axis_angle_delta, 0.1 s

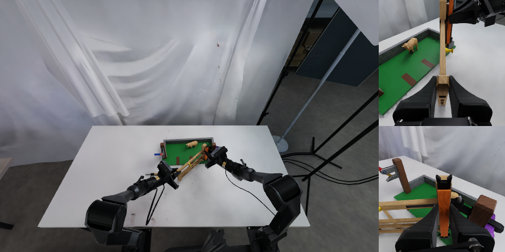R 405 -65 165, 73 60 -32, 64 -77 3, 15. L 300 112 140, 56 -68 -46, -77 -63 0, 18. Camera -99 50 967, 66 -1 -75, -2 -100 -1

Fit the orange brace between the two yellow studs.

right position: 0.4 0.2 0.0; rotation: -0.70 -0.09 0.71 0.3; gripper: 0.0
left position: 0.0 0.0 0.0; gripper: 0.0
